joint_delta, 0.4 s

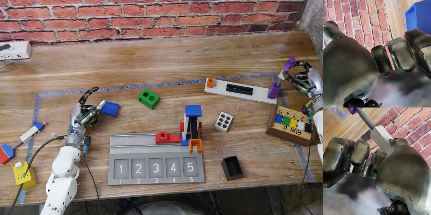R joints -48 -45 0 -70 16 4 5, 690 -491 194, 73 63 -27, -65 76 2, 22, tips 2 -145 244, 2 -175 246, 12 -136 156, 36 -137 149, 50 -146 133. L joints 49 29 21 -71 -40 -16 -5, 659 201 135, 44 -88 19, 83 31 -47, 96, tips -54 119 230, -55 231 225, -16 150 130, 6 152 125, 21 164 111. Camera 27 31 1134, 50 -4 -87, -8 -100 0

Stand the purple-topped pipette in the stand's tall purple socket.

R509510491527491523498486
